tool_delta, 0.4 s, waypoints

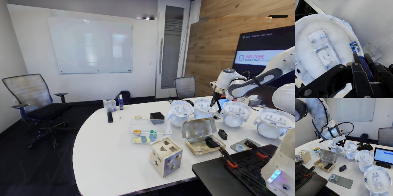R 576 402 958, 5 92 40, -54 36 -76, 14. Camera 655, 1 35 94, 100 -3 0

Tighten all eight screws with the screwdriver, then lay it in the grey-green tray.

R501501502501500521486
